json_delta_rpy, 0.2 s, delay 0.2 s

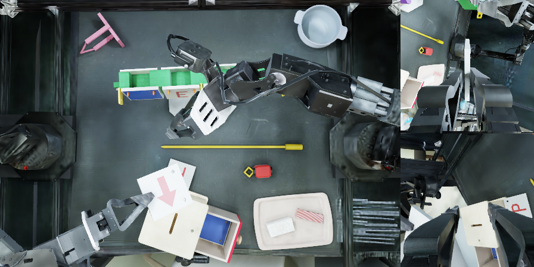R 37 47 321, -31 75 -58, 54 -37 -76, 31. L -93 93 348, 34 -85 -40, 22 -34 91, 7. Camera 4 -9 862, 4 1 -100, 0 -100 -1

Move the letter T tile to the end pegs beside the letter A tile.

{"right": {"position": {"x": 19.8, "y": 12.5, "z": -2.4}, "rotation": {"roll": -0.3, "pitch": -11.8, "yaw": 6.4}, "grip": 0.51}, "left": {"position": {"x": -4.7, "y": 9.0, "z": 0.4}, "rotation": {"roll": 3.5, "pitch": -11.5, "yaw": -5.9}, "grip": 0.00}}
